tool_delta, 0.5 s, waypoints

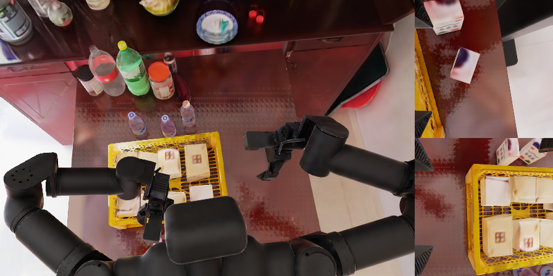R 142 1008 308, -34 94 -3, -9 0 100, 96. L -178 1143 118, -10 94 -31, -99 -6 13, 103. Camera 1313, -2 93 37, 100 2 0

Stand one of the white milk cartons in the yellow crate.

R500500500500500500499 L549494528493501537499
